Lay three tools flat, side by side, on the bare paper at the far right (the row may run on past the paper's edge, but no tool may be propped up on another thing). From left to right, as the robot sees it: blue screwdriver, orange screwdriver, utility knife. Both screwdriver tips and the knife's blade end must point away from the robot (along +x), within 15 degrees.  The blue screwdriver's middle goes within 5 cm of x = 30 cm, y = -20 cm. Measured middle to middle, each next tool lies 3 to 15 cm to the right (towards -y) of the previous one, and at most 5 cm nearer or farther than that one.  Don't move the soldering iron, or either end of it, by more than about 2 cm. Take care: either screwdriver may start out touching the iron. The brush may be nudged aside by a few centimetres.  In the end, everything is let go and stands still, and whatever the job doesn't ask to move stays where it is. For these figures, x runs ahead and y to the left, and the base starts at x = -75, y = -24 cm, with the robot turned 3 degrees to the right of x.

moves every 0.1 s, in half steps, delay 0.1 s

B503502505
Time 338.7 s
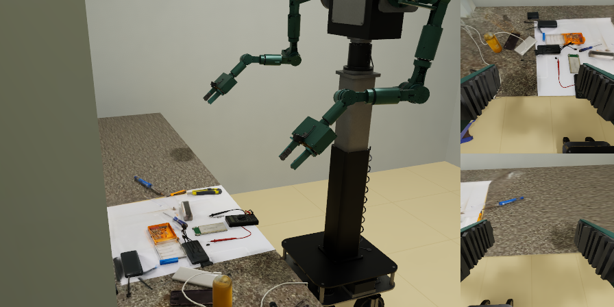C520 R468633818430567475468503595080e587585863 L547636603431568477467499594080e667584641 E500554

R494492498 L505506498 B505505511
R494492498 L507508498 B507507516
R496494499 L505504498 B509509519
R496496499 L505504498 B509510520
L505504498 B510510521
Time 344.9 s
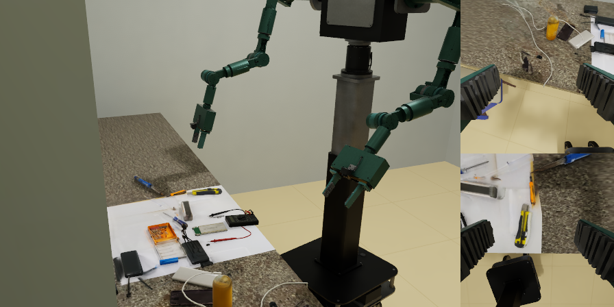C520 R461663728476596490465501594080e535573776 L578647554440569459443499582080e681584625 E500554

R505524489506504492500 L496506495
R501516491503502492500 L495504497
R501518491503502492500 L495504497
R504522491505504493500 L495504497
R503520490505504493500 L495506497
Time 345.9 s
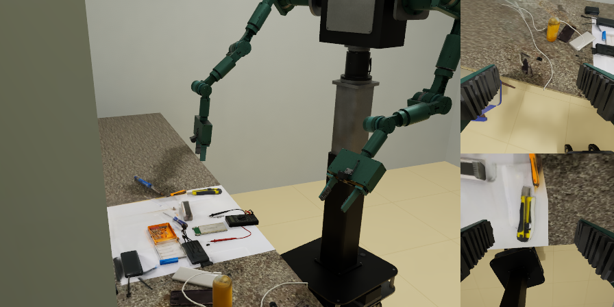C520 R465676723490599499471498596080e513559764 L575650552440568459442498582080e679591623 E500554

R501520491503502495500 L497510498
R504524491506504492500 L497508498
R504530491506504492500 L497510498
R506530492502502494500 L498510496
R501520491505502493500 L497508498
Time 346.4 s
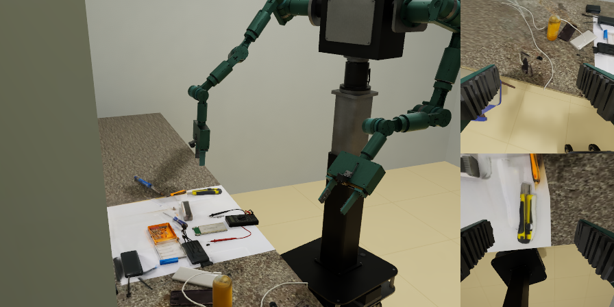C520 R465681722494600502474496596080e510565760 L575652551440569459442499582080e679602621 E500554

R500520493506502492500 L497508498
R506526492502502494500 L497508498
R500520493505502493500 L500508497
R500520493505502493500 L498508499
R501524491505504493500 L495508497
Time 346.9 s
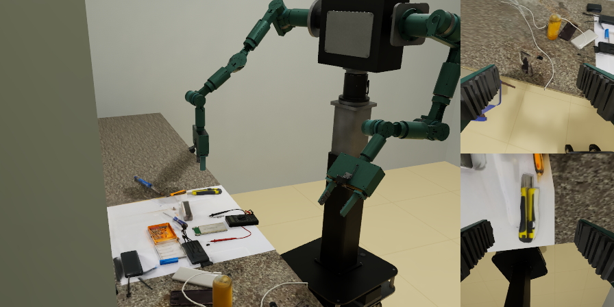C520 R466686721500600505475495597080e509573758 L575653551440569459442499581080e679613618 E500554

R504526491506504492500 L495510497
R505524493503502495500 L497508498
R500516493505502493500 L498506499
R500516493505502493500 L498506499
R500520493503502495500 L497508498
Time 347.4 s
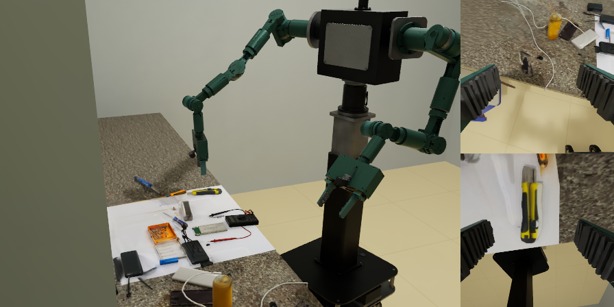C520 R467690719504600508477494597080e507581755 L574654550440569459442499581080e676625615 E500554

R502520494503502495500 L497508498
R502516494503502495500 L498506499
R502516494503500495500 L498506499
R501514496 L497506498
R501514496502502497500 L497506498
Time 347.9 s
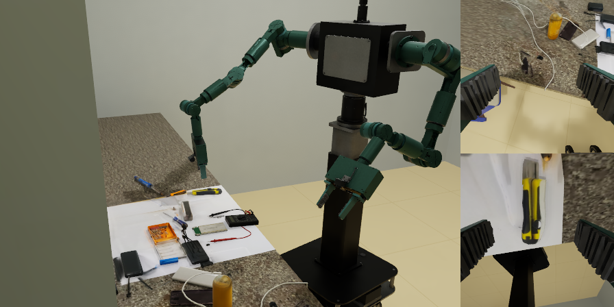C520 R467694718508599510478492597080e506588754 L574655550440569459442499581080e673635612 E500554

R501512496
R500512497 L498504499
R501508498502500497500
R502510497 L498504499
R502512497501502498500 L498506499
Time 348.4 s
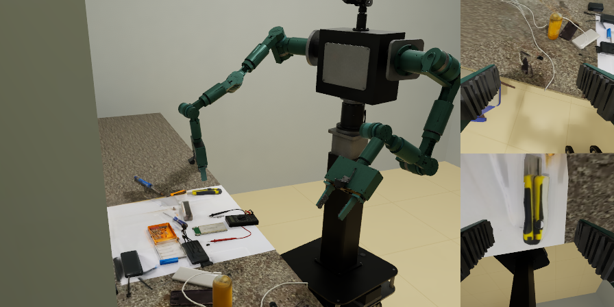C520 R468696717511599511478491597080e505593753 L573655549440569459442499581080e669642609 E500554

R501510498
R500510497502500497500 L498504499
R502508497 L498502499
R501512496502502497500 L498506499
R500512497 L497504500
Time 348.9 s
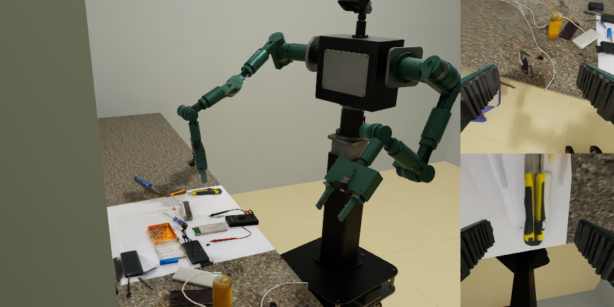C520 R468698716513598513479490597080e505597752 L573656549440569459442499581080e666647607 E500554

R500510497 L498504499e495508497
R501504498
hold
Le490514493
Le490514493
R501504498e488496504
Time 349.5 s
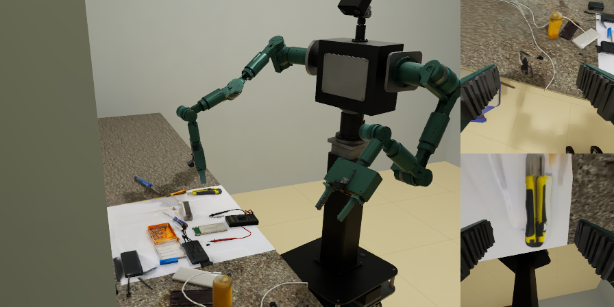C520 R467699716513598513480490597080e505600751 L573656549440569459442499582080e664650605 E500554

Re485488504
hold
hold
hold
R502508504495500504500
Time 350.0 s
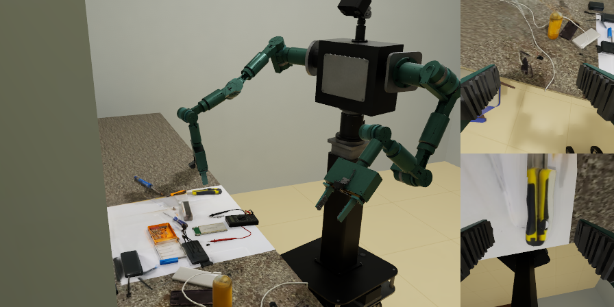C520 R469700715514598513479490597080e506602751 L573656549440569459442499582080e664650605 E500554

R500518507494502505500
R506508509495502507500
R511514508494500505500
R509520509493500507500
R509524511493502507500
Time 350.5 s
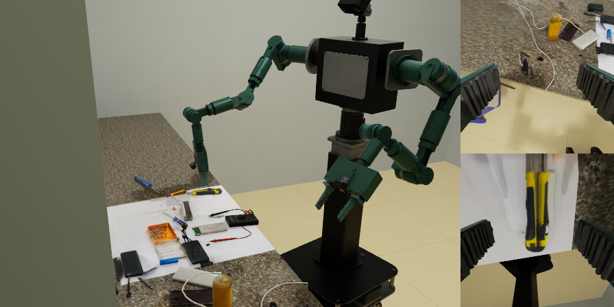C520 R468703717508599507481494598080e518614750 L573655549440568458442499582080e665648606 E500554

R507522510493502507500
R507522507494500505500
R505522506494500505500
R503520507495502504500
R504520505496500502500
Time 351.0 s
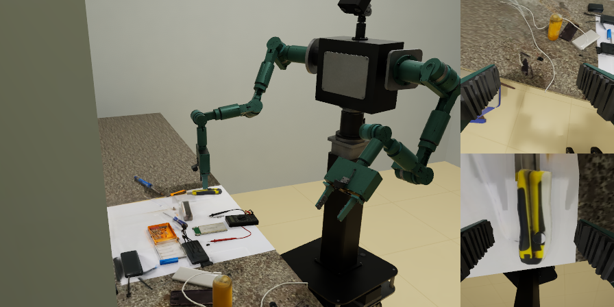C520 R469709720502600501482499598080e528624752 L573655549440568458442499582080e665648606 E500554

R502522501
R502524501
R499522502
R499522502
R500520500
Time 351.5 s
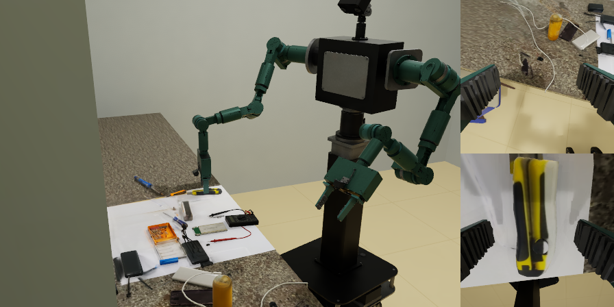C520 R470715720501600499482501598080e529627754 L573655549440568458442499582080e665648606 E500554

R500516500
R500508500
R500504500
R500502500500502500460e497506508
R500500500500502500460e497506508
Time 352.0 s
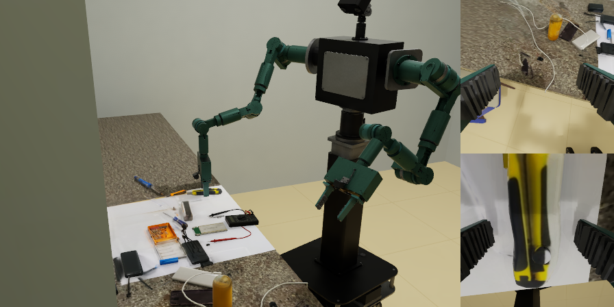C520 R470718719501600499482501598075e528627755 L573655549440568458442499582080e665648606 E500554

R499500502502500501460
R500500500500500500460
R501498498500500500460
R500500500500500500460
R500500500500498500460
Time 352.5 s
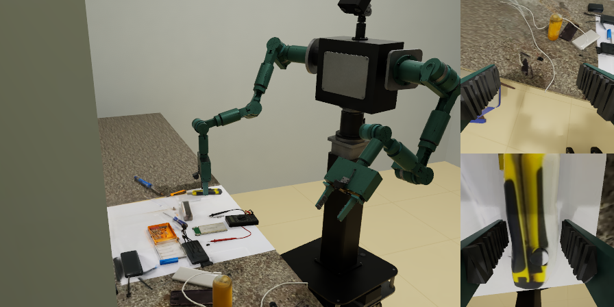C520 R470718720501600500483501599051e527627755 L573655549440568458442499582080e665648606 E500554

R500488500
R500478500
R502478501
R502478501
R500476500
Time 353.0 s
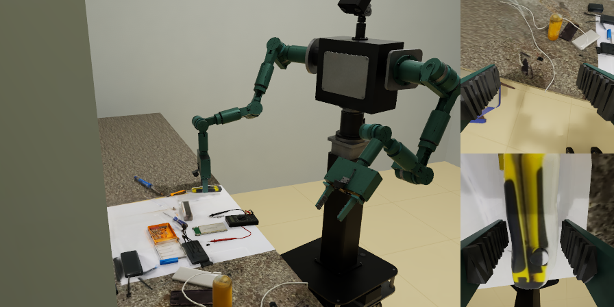C520 R469714720501600500482500598051e528628755 L573655549440568458442499582080e665648606 E500554

R501476498
R501476498
R500476500
R500476500
R500476500
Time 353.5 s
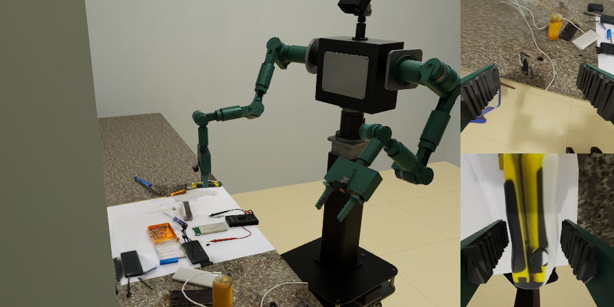C520 R470708721501600500482500598051e530627754 L573655549440568458442499582080e665648606 E500554

R501476498
R500476497e497502505
R498476499e495504507
R500476500
R500476500
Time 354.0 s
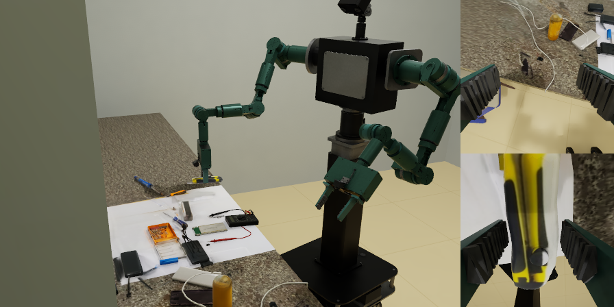C520 R470702720501600500482500598051e530627754 L573655549440568458442499582080e665648606 E500554

R500478500
R500486500
R500496500
hold
hold
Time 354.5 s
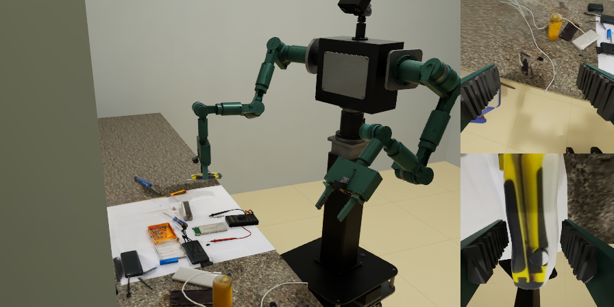C520 R469699720501600500482500598051e529627753 L573655549440568458442499582080e665648606 E500554

B505499502
B510499503
B515498504
B518498504
B519498504
B519498505
B519498505
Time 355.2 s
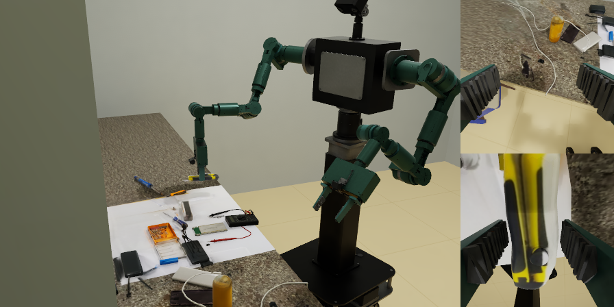C520 R465699717501600500481500598051e525627750 L570655546440568458441499581080e662648604 E500554

B519498505
B519498505
B519498505
B519498505
B519498505
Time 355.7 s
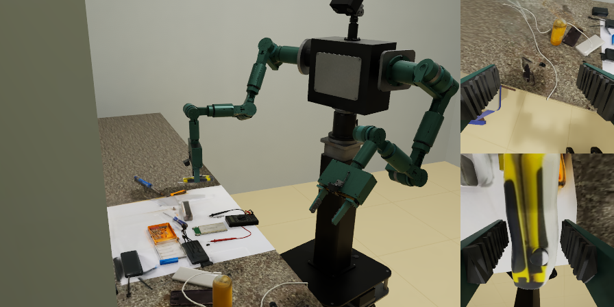C520 R460699712501600500480500598051e519627746 L567655543441568457440499580080e658648602 E500554

B519498505
B519498505
B519498505
B519498505
B519499505
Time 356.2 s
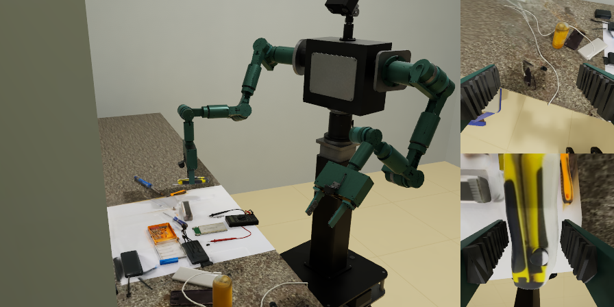C520 R454699706501600500479500598051e513627741 L563655538441568456439499579080e654648599 E500554

B519499505
B519498505
B519498505
B519498505
B519498505
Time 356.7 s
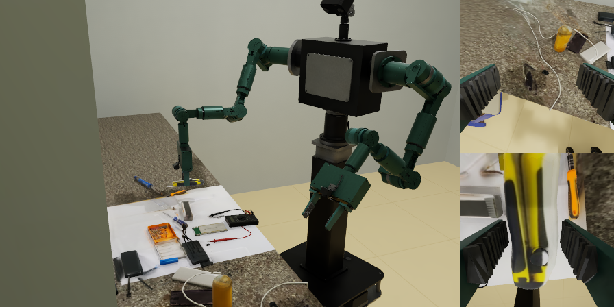C520 R449699702501600500478500597051e508627737 L560655535442568456438499579080e650648596 E500554

B519498505
B519498505
B519498505
B519498505
B518498505
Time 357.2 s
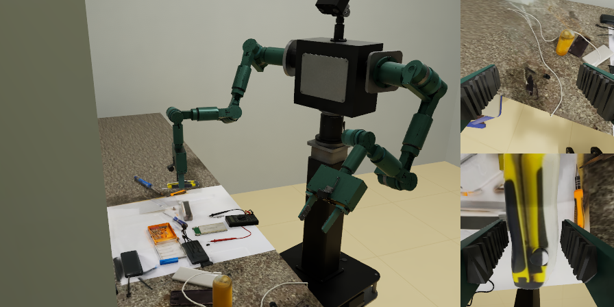C520 R444699696501600500477500597051e502627733 L557655531442568455437499578080e646648593 E500554

B518498505
B519498505
B519498505
B519498505
B519498505
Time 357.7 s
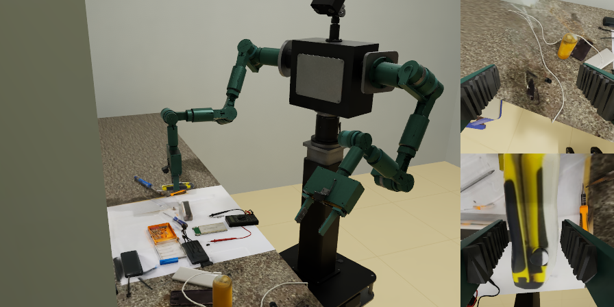C520 R439699691501600500475500597051e497627728 L554655527443568454437499577080e642648591 E500554

B519498505
B519498505
B519499505
B519499505
B519498505
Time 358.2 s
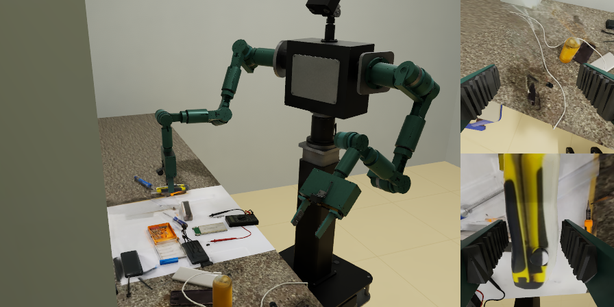C520 R434699686501600500474500597051e491627723 L551655523444568454436499576080e638648588 E500554

B519498505
B519498505
B519498505
B519498505
B519498505
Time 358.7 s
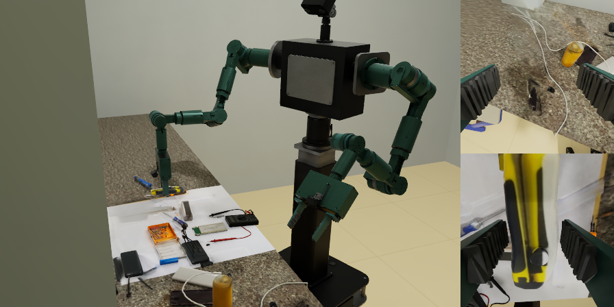C520 R429699680501600500473500596051e486627719 L548655519444568453435499576080e635648585 E500554

B519498505
B519498505
B519498505
B519498505
B519498505
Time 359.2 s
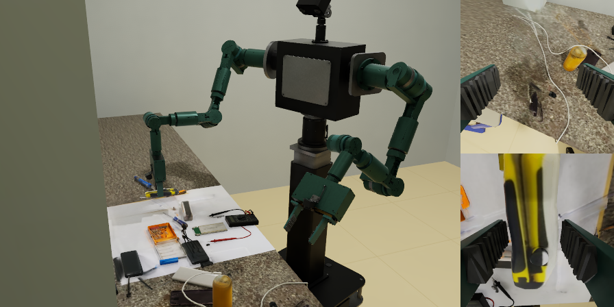C520 R424699675501600500472500596051e480627714 L545655515445568452434499575080e631648582 E500554

B519498505
B519498505
B519498505
B519498504
B519498505
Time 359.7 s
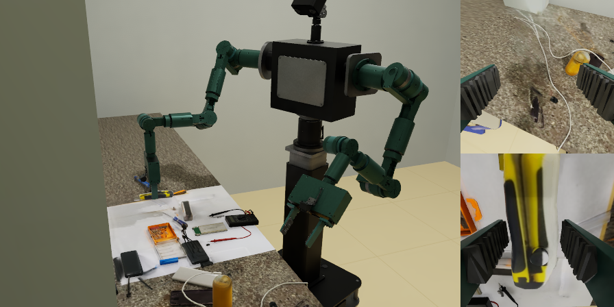C520 R419699669501600500471500596051e475627709 L542655511445568452433499574080e627648579 E500554

B519498505
B519498505
B518498505
B518498505
B519498505
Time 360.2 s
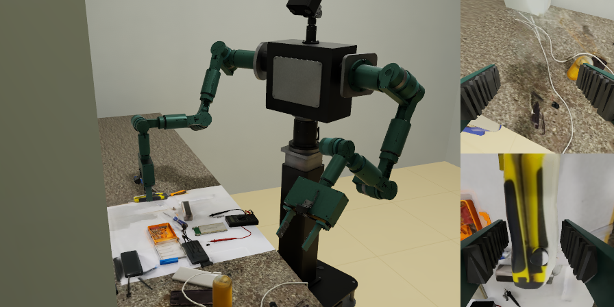C520 R414699664501600500469500595051e470627704 L539655507446568451432499573080e623648576 E500554

B519498505
B514499503
B509500502
hold
hold
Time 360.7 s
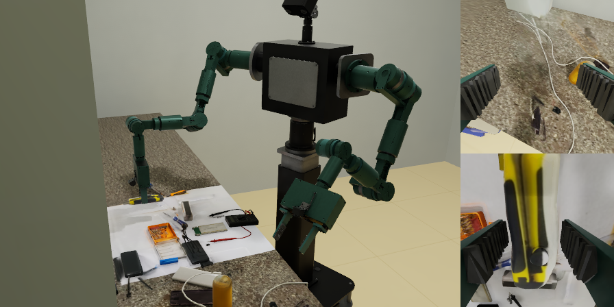C520 R411699660501600500469500595051e465627701 L537656504446568450431499573080e620648574 E500554

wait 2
R475512523500498500490e481508515
R418540580500490500490e438524551
R377554626500484500490e408528579
R397536610500490500490e425518567
R454512550e467506532
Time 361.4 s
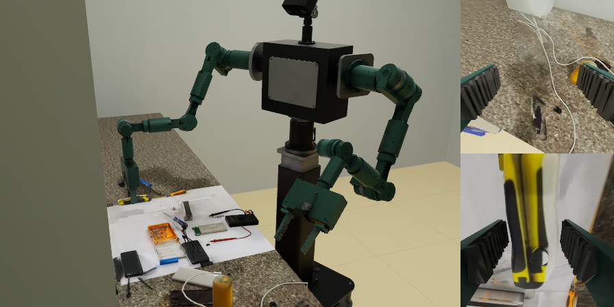C520 R393706676501600500460501592051e454631709 L538655504447568450431499572080e621648574 E500554

R493500507
hold
hold
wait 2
R499506499
R499512499
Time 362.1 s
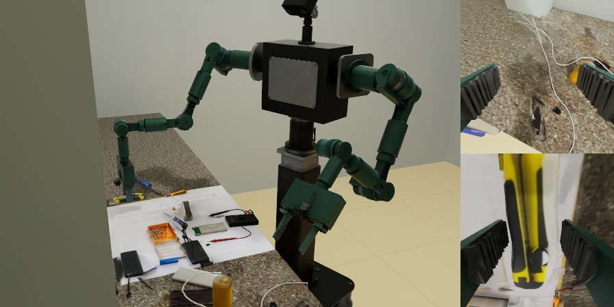C520 R390708680501600500460500592051e450632714 L537655504446568450431499573080e620648573 E500554

R499514499
R499514499
R499518499
R499522499
R499522499
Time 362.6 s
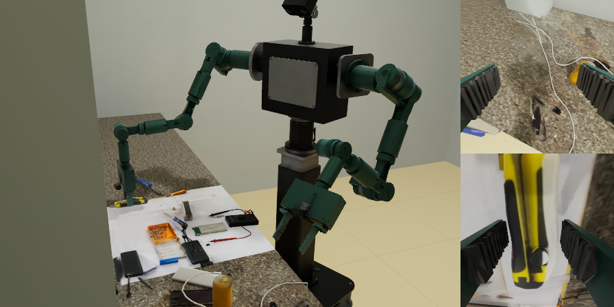C520 R390712679501600500460501592051e450632714 L537655504446568450431499573080e620648573 E500554

R500522500
R500518500
R500514500
R499510499
R499506499
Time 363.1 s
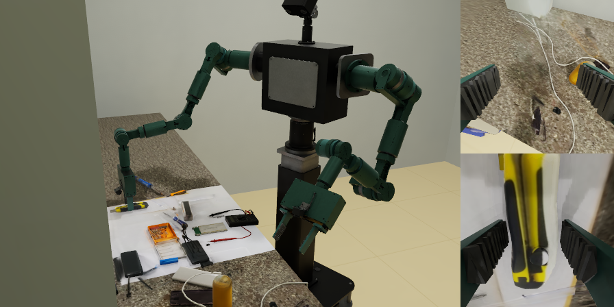C520 R390717679501600500460501592051e449631714 L537655504446568450431499573080e620648573 E500554

R500502500500500500517
R499500501500500500517
R500498500500500500515
R500498500
hold
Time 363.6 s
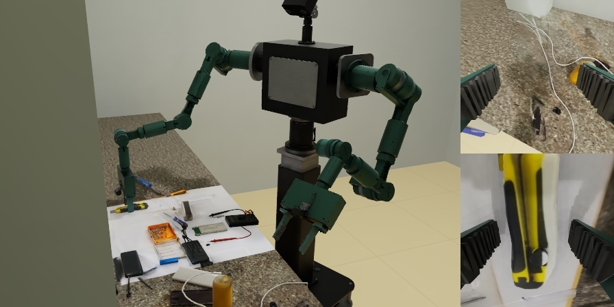C520 R390718679501600500460501592068e448631714 L537655504446568450431499573080e620648573 E500554

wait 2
R499490499
R500480500
R500476500
R500476500
R501476499
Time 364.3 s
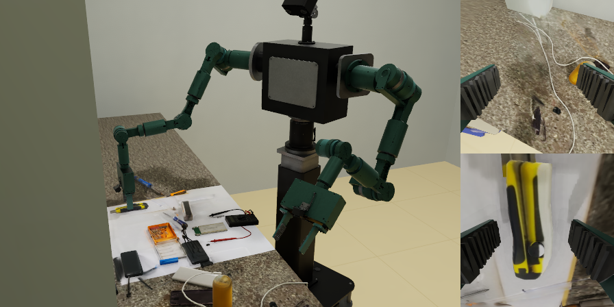C520 R390714680501600500460501592068e449631714 L537655504446568450431499573080e620648573 E500554

R500476497
R500476500500498500473
R500476500500498500473
R500478500500500500482
R499476499500500500494
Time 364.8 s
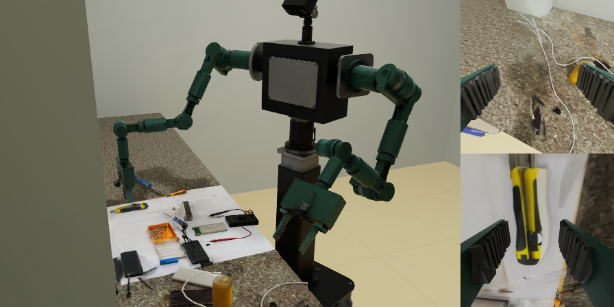C520 R390708680501600500460501592044e450631714 L537656504446568450431499573080e620648573 E500554

R499476499
R501476499
R501486499
hold
hold
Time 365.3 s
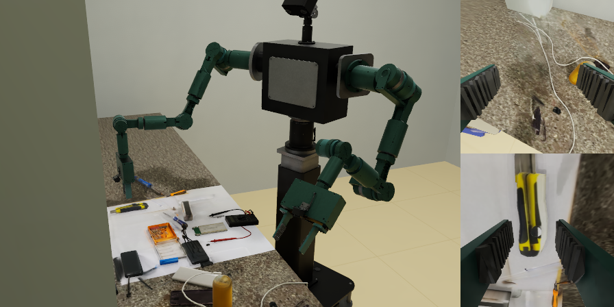C520 R390703680501600500460501592041e450631713 L537656504446568450431499573080e620648573 E500554

hold
R504500496501496501500e504500498
R514500483501482501500e508502497
R530500465500466500500e515504495
R547498451500452500500e521506495
R564500439500438500500e528510494
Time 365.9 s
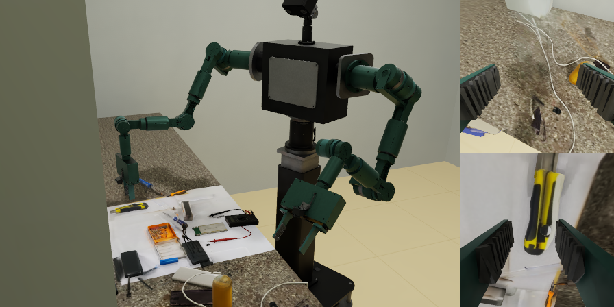C520 R394703674500600500443500582041e452631712 L537656504446568450431499573080e620648573 E500554

R578500433501428501500e531510494
R590500431501422501500e535510495
R602500431500416500500e537510493
R610502434500414500500e537508493
R615502441500416497500e535506495
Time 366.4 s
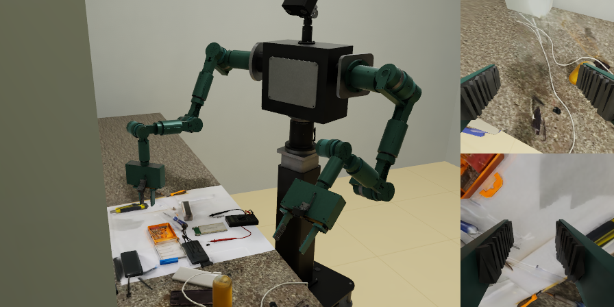C520 R417703656499600500402499522041e461634710 L537656504446568450431499573080e620648573 E500554

R612500449501418499500e532506495
R606498458500424500500e531506496
R597498468499434499500e527504498
R582500478501446499500e521502498
R560500486501460499500e514500497
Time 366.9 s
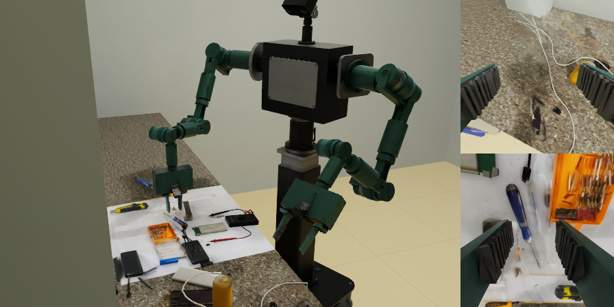C520 R445703645500600500412500452041e469636710 L537656504446568450431499573080e620648573 E500554

R535498492499478499500e508500500
R511500497500494500500e504500501
R503500500
hold
hold
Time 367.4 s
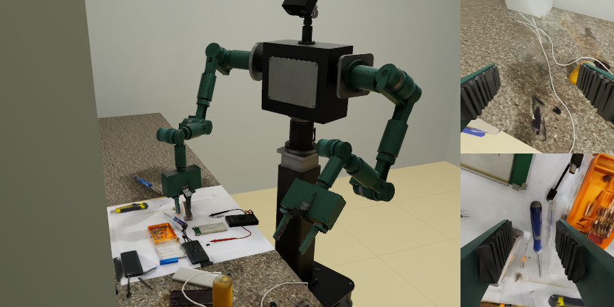C520 R453703644501600500420501440041e471636709 L537656504446568450431499573080e620648573 E500554

hold
R497508500500498500500
R494518500
R497520500500498500500
R497520500
R497520500500498500500
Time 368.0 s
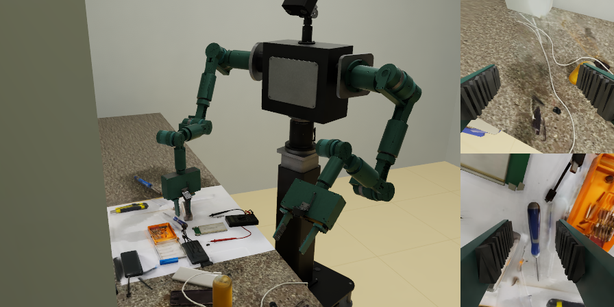C520 R452706643501600500421501439041e471636709 L537656504446568450431499573080e620648573 E500554

R497520500
R499522501
R500524500
R500524500
R500522500
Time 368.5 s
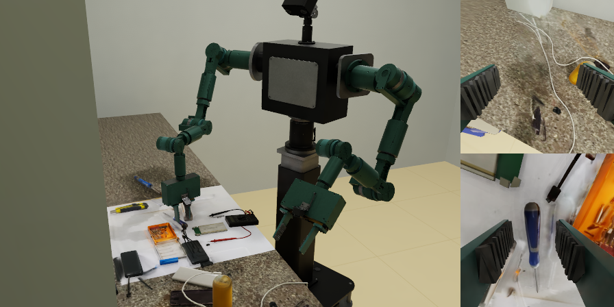C520 R452712643501600500421501438041e471636710 L537656504446568450431499573080e620648573 E500554

R500518500
R500514500
R500510500
R501506499
R500502500500498500460
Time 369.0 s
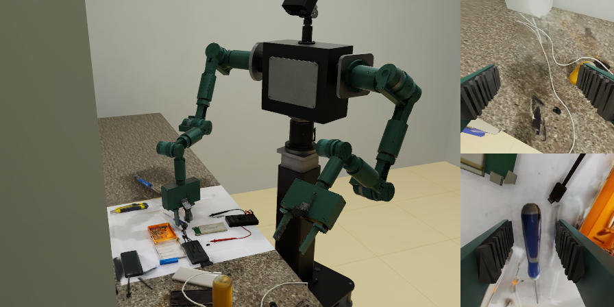C520 R451717643501600500421501439041e471636710 L537656504446568450431499573080e620648573 E500554

R500500500499498499460
R500500500499500499468
R500500500500500500480
R500500500500500500481
R501498499500500500481
R501498499500500500481
R500490500
R500480500
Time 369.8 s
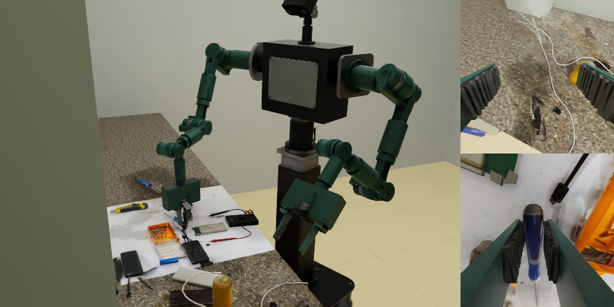C520 R452717643501600500422501438019e471636710 L537656504446568450431499573080e620648573 E500554

R500476500
R500476500
R500476500
R501476499
R501476499
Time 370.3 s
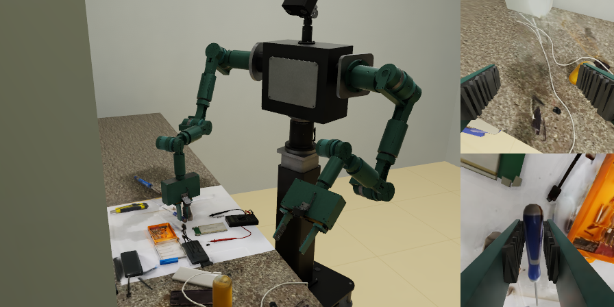C520 R452710643501600500422501438019e470636710 L537656504446568450431499573080e620648573 E500554

R500476500e489496500
R500478500e489496500
R499476499
R500476500
R500476500
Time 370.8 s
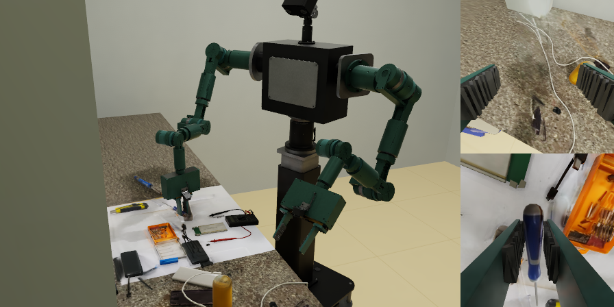C520 R452705644502600500422501438019e469636710 L537656504446568450431499573080e620648573 E500554

R500476500
R501476499
R501476499
R499476499
R499486499
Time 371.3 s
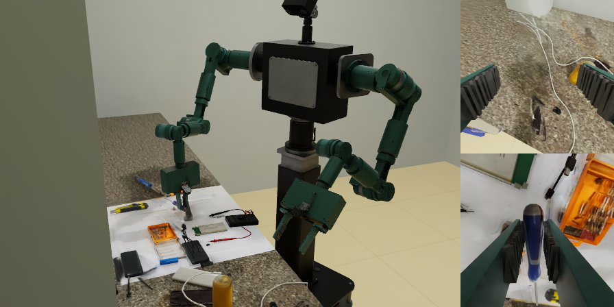C520 R452699644502600500422501438019e468635709 L537656504446568450431499573080e620648573 E500554

hold
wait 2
R500500500500498500490e499498499
R494502500500492500490e493498502
R489504500500482500490e486496503
R483506500499476501490e480496506
